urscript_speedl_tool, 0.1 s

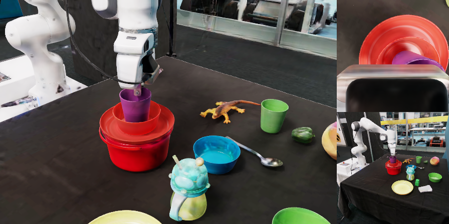R -70 353 712, -2 100 -9, -18 -10 -98, 4. Camera 530, 0 51 86, 100 -1 0

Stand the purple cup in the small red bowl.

speedl(in_tool([0.000, 0.000, 0.000, 0.00, 0.00, 0.00]), a=5)
rq_move(255)
